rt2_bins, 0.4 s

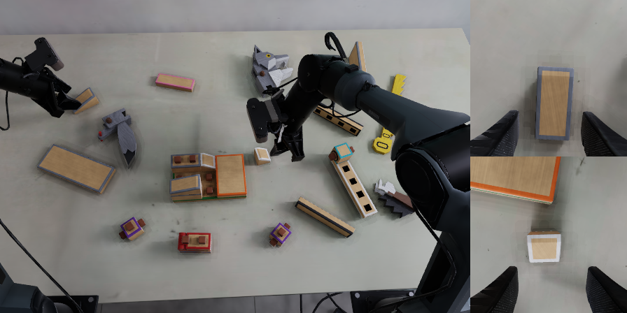R 357 -102 72, -3 25 -97, 97 23 3, 52. L 491 367 48, 29 -41 -86, -82 -57 -1, 51. Camera 4 0 717, 44 -3 -90, -2 -100 2

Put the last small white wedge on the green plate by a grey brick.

0 127 131 120 129 128 130 118 128 128 128 128 128 128 123
